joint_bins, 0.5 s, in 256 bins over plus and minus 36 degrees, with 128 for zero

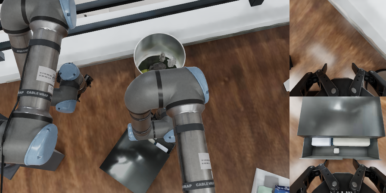R joints -54 -184 -94 -3 100 -141, 387 -105 34, -25 3 -97, 8 100 1, 87. L joints -65 -180 -121 31 90 -61, 350 290 127, 0 -1 -100, 100 -9 0, 88. Camera 121 -185 1597, 24 13 -96, 49 -87 0

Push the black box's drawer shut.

136 125 118 142 130 136 254 128 128 128 128 128 128 255
